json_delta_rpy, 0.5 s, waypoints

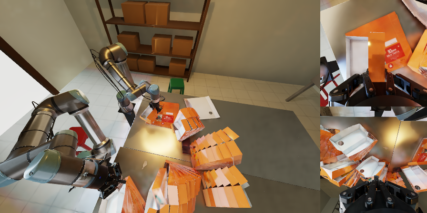R 374 -360 428, 50 1 -87, -1 100 1, 0. L 376 238 149, 0 0 -100, 94 -35 0, 51. Camera 543 -343 1016, -13 59 -79, 98 21 0

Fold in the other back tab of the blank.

{"right": {"position": {"x": 0.2, "y": -0.2, "z": -0.1}, "grip": 0.00}, "left": {"position": {"x": -26.2, "y": -217.3, "z": -25.3}, "rotation": {"roll": 0.0, "pitch": 0.0, "yaw": -43.5}, "grip": 0.12}}
